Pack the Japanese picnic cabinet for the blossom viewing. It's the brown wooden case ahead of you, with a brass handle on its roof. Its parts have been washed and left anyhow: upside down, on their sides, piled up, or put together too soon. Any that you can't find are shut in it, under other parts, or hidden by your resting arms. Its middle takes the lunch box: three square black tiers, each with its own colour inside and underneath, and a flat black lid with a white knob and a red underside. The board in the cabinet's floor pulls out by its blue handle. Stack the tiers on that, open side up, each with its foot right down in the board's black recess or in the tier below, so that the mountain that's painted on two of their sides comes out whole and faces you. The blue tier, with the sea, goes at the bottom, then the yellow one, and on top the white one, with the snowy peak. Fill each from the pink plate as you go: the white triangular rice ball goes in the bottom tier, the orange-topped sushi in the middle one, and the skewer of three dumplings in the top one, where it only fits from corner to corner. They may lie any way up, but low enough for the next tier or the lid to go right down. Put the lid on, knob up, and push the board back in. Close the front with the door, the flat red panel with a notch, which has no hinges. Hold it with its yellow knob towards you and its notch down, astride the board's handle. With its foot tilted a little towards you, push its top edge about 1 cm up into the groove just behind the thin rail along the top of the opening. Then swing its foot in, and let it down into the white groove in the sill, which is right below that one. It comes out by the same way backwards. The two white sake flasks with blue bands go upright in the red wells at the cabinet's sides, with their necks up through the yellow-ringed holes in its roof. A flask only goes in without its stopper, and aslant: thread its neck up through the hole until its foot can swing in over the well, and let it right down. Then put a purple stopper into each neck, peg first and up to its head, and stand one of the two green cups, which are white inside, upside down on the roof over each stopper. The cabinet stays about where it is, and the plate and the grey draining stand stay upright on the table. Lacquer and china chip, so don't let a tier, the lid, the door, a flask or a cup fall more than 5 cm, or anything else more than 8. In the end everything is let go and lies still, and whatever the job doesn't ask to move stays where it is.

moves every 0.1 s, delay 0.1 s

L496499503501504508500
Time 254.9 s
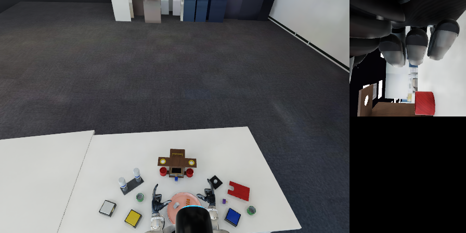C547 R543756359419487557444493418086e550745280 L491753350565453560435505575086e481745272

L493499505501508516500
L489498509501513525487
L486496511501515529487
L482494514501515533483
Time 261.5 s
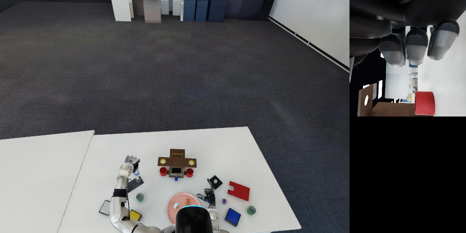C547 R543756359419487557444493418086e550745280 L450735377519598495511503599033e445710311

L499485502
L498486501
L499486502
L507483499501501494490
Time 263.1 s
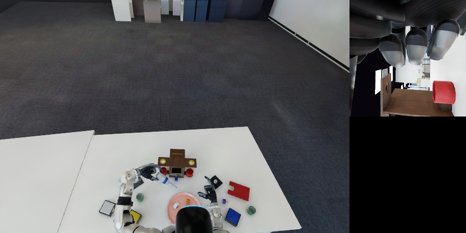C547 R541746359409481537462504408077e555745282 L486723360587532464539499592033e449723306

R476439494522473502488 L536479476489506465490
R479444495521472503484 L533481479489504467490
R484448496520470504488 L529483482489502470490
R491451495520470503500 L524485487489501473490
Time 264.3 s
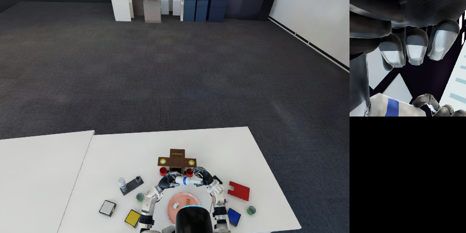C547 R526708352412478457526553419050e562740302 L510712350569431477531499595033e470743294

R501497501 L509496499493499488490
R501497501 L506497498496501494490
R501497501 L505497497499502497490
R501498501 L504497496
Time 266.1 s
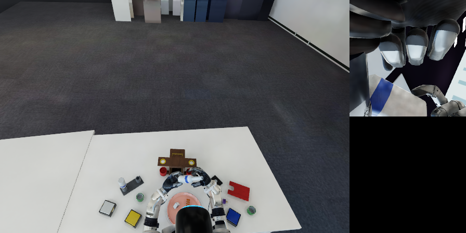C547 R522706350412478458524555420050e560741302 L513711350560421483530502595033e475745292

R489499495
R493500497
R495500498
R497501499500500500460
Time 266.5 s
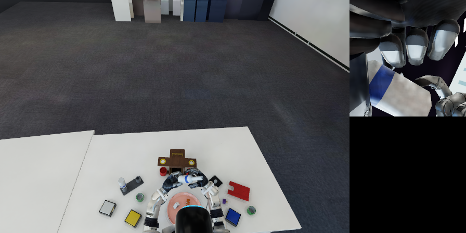C547 R519705348412479458524556421050e559741301 L513711350560421483530502595033e475745292

R498501499500500500460
R499501500499501501470
R500501500499501501470
R500501501499501500470
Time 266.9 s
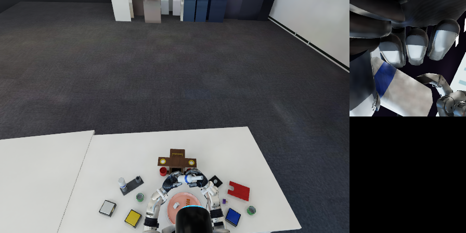C547 R519705348412479458524556421034e558741301 L513711351559421484529502596033e475745292

hold
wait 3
L500500500500500500517
L500500500500500500517
L494502503500500500512
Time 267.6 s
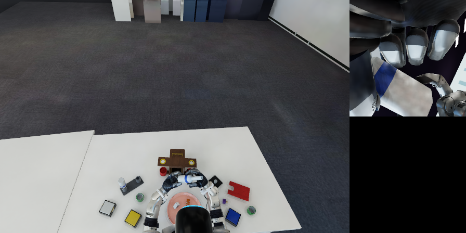C547 R519705348412478459523556421034e558741300 L513711350559421484529502596036e475745292

L488503507
L480505513
L474506518
R503506505492503495490 L467507521
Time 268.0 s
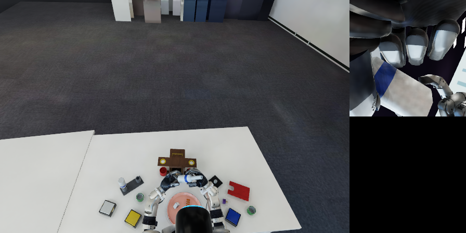C547 R519705349411478459523555420034e559741300 L509712352559421482531501595042e473744294

R506512511483506490490 L461506522498498499500
R504520520476510484490 L460501517498498499500
R500523525474513481490 L462496511498498499500
R495534529474516479490 L470494506
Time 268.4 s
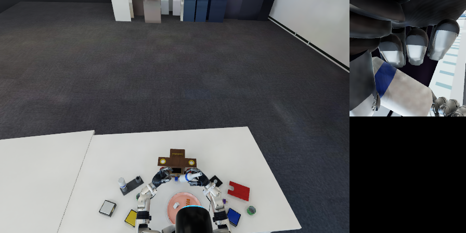C547 R520710353406484471522534409034e563740299 L498713357559421482532502595042e467742298

R492542530474517479490 L476494505500497499500
R494552526474517481490 L485496504500497499500
R497559521474517482490 L491497504
R501563513475516483490 L495498503
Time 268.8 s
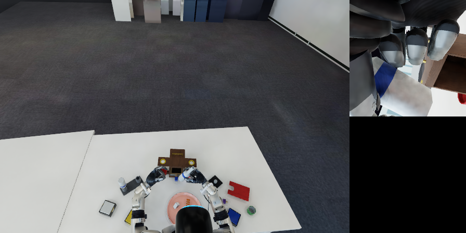C547 R518726363400503493507499400034e565739300 L492712358559421482531502595042e464740298

R503565508476516484490 L495499503
R506559504480513485490 L495499503
R507552502483511486490 L495499503
R508541502487508488490 L497499503
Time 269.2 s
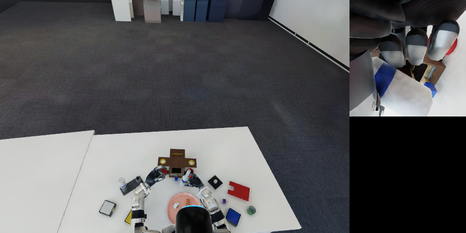C547 R519748365403522507487473405034e563740299 L491712358559421483531502595042e464740298

R507533502489506490490 L498500502
R506523504492505493490
R505516506495503495490
R506510510497502496490
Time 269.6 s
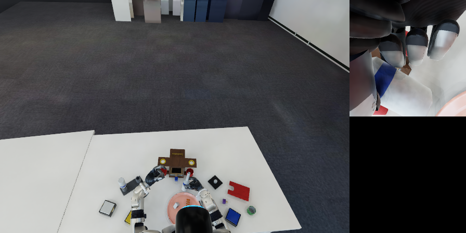C547 R521759366407534510477462410034e562740300 L490712358559421484529502596042e464740298

R506505514499501497490
R507501520
R508499524
R509499525
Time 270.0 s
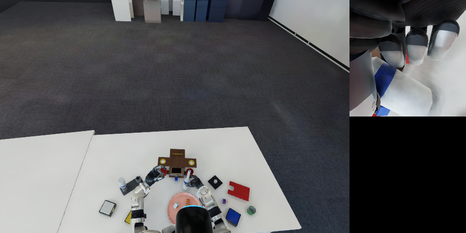C547 R523762371408538510474461412034e561739304 L490712358559421484529502596042e464740298

R508499523
R506499518
R504498514
R502497508
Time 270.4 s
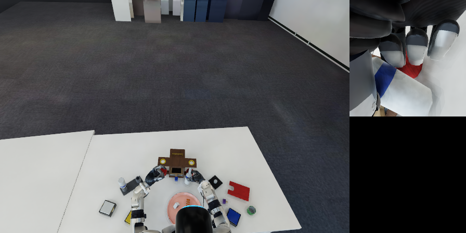C547 R526762378408538511473461412034e560736310 L490712359559421484529502596042e464740298

R500496504
R499495503
R499495503
R499495503
R499494503
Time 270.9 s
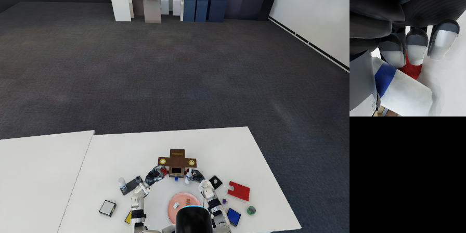C547 R527762379408538511473461412034e560736311 L490712359559421484529502596042e464740298

R499496502
R499497501
R499498501
hold
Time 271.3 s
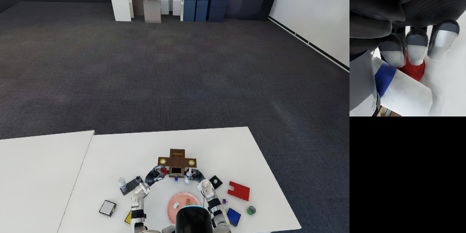C547 R526762380408538511474461412034e560735311 L490712359559421484529502596042e464740298

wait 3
R500498501
R501495503501500499490
R501494503
R502494503501500498490
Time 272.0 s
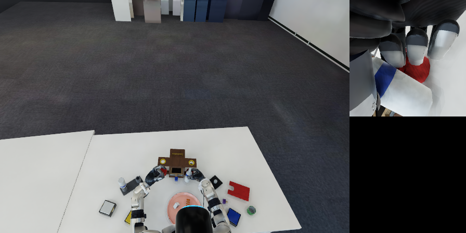C547 R526760380408537511474462411034e560735312 L490712358559421484529502596042e464740298

R503494503
R503493503
R503496502
R503495502
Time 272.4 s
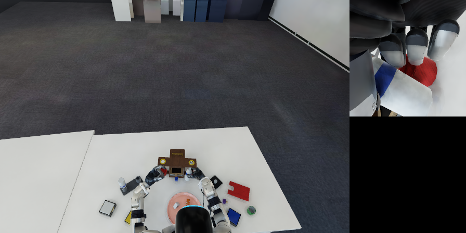C547 R526758381408538511474463411034e560734313 L490712358559421484529502596042e464740298

R503494503
R503495503
R503495502
R503494502
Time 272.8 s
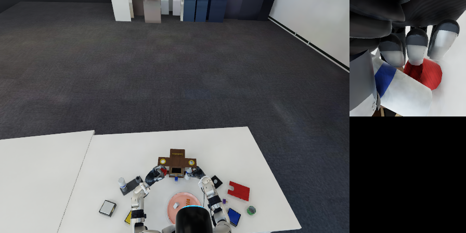C547 R526756382408538511474464411034e560734314 L490712358559421484529502596042e464740298

R503494502
R503494502
R503494503
R503494502
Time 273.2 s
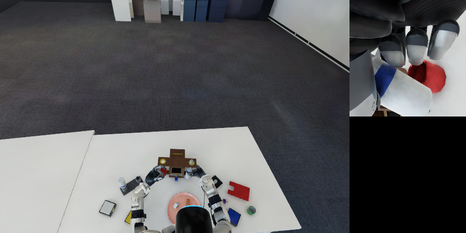C547 R527754383409539511474464411034e561733314 L490712358559421484529502596042e464740298

R503495503501500499490
R503495504503500499490
R503496503
R503499503505501498490
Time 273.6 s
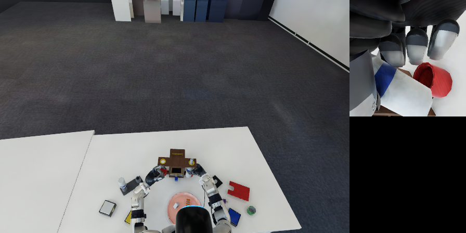C547 R527752384409539511474465410034e561732315 L490712358559421484529502596042e464740298

R503500504508501497490
R504501505510501496490
R503503504509500496490
R502504504509500496490
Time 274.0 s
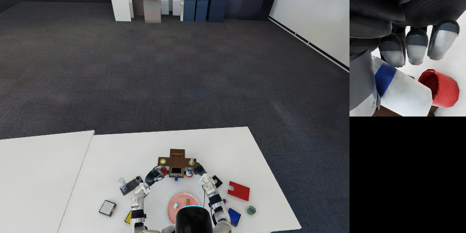C547 R527751385410540515473475407034e561733314 L490712358559421484529502596042e464740298

R502504504510500496490
R502504504509501496490
R503504503509501496490
R502504503508500496490
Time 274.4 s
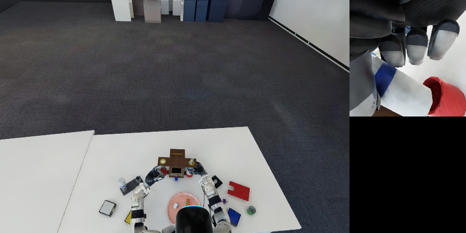C547 R528752387411541520472487405034e560734314 L490712358559421484529502596042e464740298

R502505503508500496490
R502505503508500497490
R502504503508500497490
R502503501505500497490
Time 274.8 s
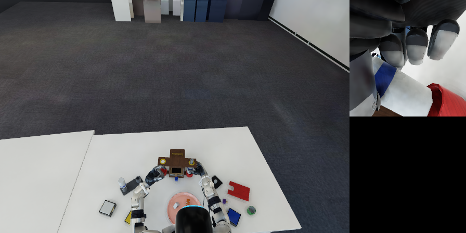C547 R528753388412542524472497404034e560734313 L490712358559421484529502596042e464740298

R501503500
hold
R501502500
R501502500
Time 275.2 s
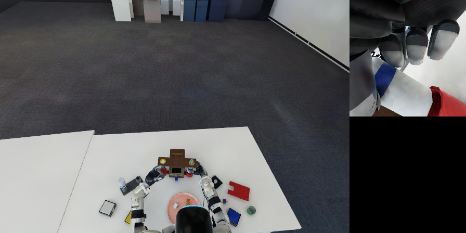C547 R529753389413542525472501404034e560734313 L490712358559421484529502596042e464740298

hold
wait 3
R500500500
R500500499501500501490
R500501500
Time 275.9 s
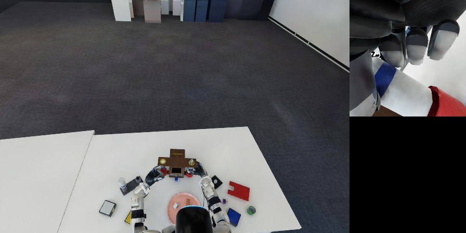C547 R529754389413543526472501404034e560734313 L490712358559421484529502596042e464740298

R500502500
R500506500
R499506500
R499506500
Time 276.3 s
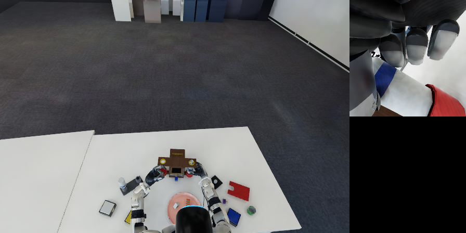C547 R529755388413542526472501404034e559734313 L490712358559421484529502596042e464740298

R500506501
R499506501
R499506500
R499503500
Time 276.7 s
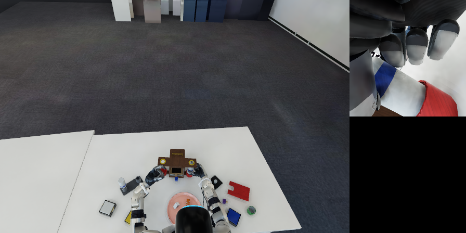C547 R529757389413542526472501404034e559734314 L490712358559421484529502596042e464740298

R499503500
R499503499
R500500500
R500500500500500500490
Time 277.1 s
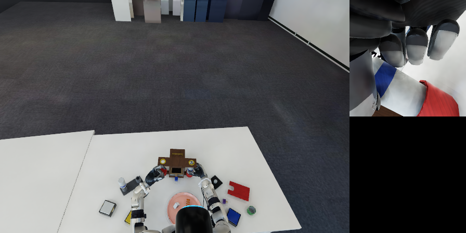C547 R529757389413541526472502404034e558734314 L490712358559421484529502596042e464740298

hold
hold
hold
hold
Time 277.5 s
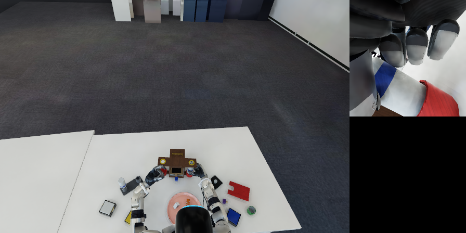C547 R529757389413541526472502404034e558734314 L490712358559421484529502596042e463740299

R500500500500500500517 L503506499501504510500
R500500500500500500517 L507512498502509520500
R506500498500500500513 L507522496501512529500
R512500496 L504529495499513533500
R519499493 L497533494497512535500
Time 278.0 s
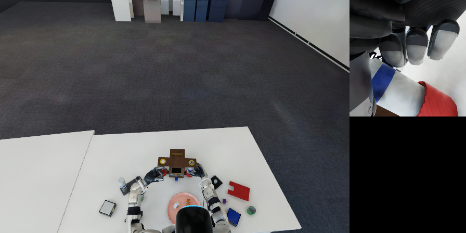C547 R530757388413542526472503404042e559734313 L492716357575438475538509592042e458735301

R523497492 L493535494495511536500
R516496495 L485536494492508536500
R506497498 L479537493491507536500
L472536492489504536500
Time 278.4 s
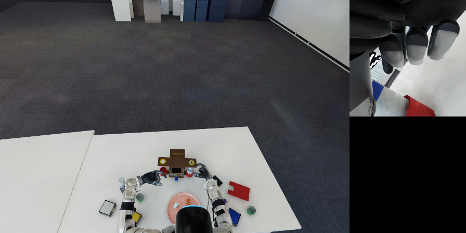C547 R536757387413542526473503404042e563734311 L488727355591474467541533585042e450727303

L467535491488503536500
L461533490487500536500
L458532490486498536500
L455530488486496536500
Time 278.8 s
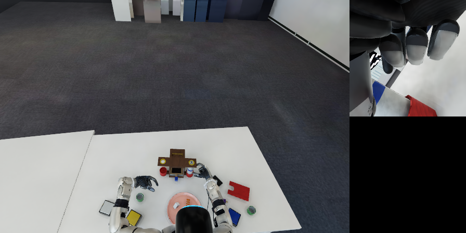C547 R536757387413542526473503404042e563734311 L477739351593509463524560576042e444719303

L453527487486495536500
L452524485487494535500
L454521485489494534500
L455519485491494533500
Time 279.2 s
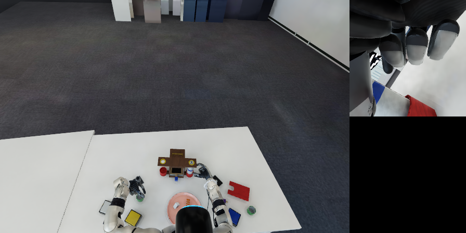C547 R536757386413541526472503404043e563735311 L461748345583541462492576564042e441712301

L456517485493495533500
L456515486495496533500e496485495
L456513486497496533500e496487496
L457513486498498533500
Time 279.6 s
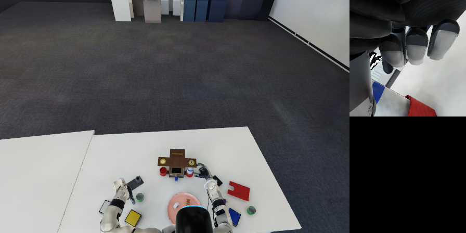C547 R536757386413541526472503404043e563735311 L447754338564565459461573556042e439708299

L458512487500499534500
L459508490503502534500
L460506491505503534500
L464503495507507532500
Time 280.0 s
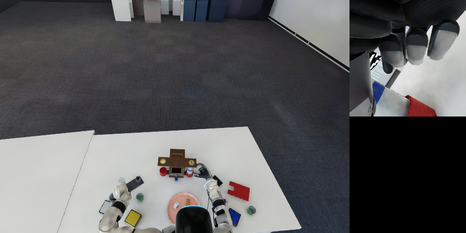C547 R536757386413541526472503404043e563735311 L435759333535583457438555556042e439706298

L467501498509509532500
L472498502512512530500
L476497505514514529500
L483495509516518527500
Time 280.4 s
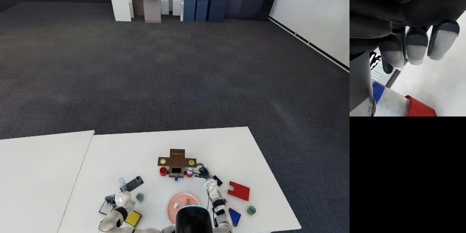C547 R536757386413541526472503404043e563735311 L426760332498593462431527568042e438707296

L487493512518520526500
L492491514520522526500
L496489516521524525500
L498486517520525526500
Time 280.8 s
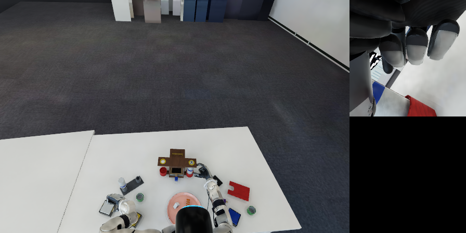C547 R536757386413541526472503404043e563735311 L424759335465592485448494585042e439711294

L498484516519525527500e503520486
L499484515517524528500e504520485
L500482516515523529500
L502480518513523528500
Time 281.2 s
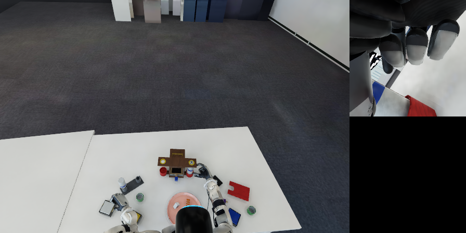C547 R536757386413541526472503404043e563735311 L424757339439578515480467592042e440717290

L503485513509522528500
L506490509506520526500e505513488
L507492508505519525500e506514488
L507493507503517524500
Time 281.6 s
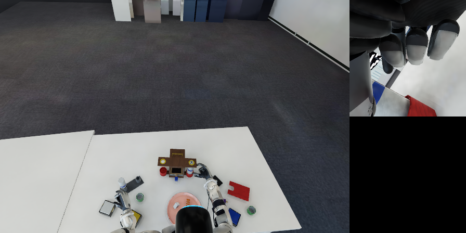C547 R536757386413541526472503404043e563735311 L427753344427555539515457589042e442722288

L508492509503517523500
L509497507501516523500
L510500506499516523500
L510502505498516523500
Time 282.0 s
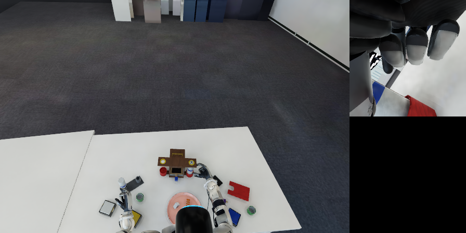C547 R536757386413541526472503404043e563735311 L430752348425535556543463582042e444725287

L510503505498516523500
L509506505496515523500
L508507506495515523500
L506508507494513521500
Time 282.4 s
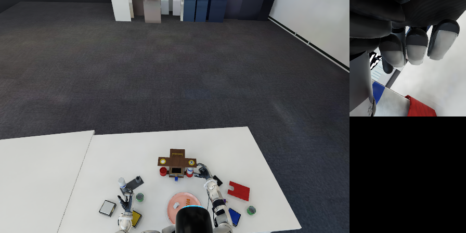C547 R536757386413541526472503404043e563735311 L435753351430519569566479572042e446727289

L503510507494511519500
L500507506495508514500
L497504506496505509500
L495501503497502505500
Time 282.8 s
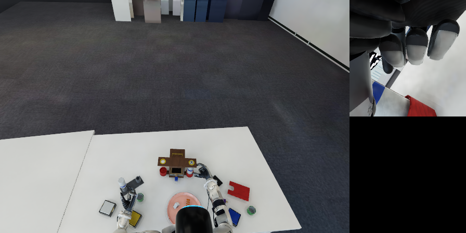C547 R536757386413541526472503404043e563735311 L438756354438511578578496562042e447729291

L494501500499500503500
L495501498
L495500498
L495499497
